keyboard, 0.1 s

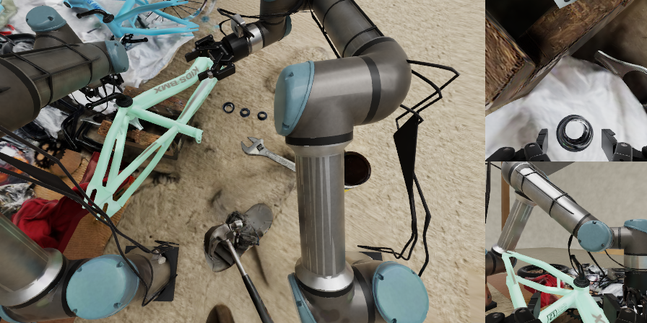R -149 543 477, -85 0 -53, -53 1 85, 75. L -493 731 526, 0 100 0, -85 0 -52, 65. Camera 762, -1 94 33, 100 1 0

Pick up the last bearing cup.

R> x1 L> f2
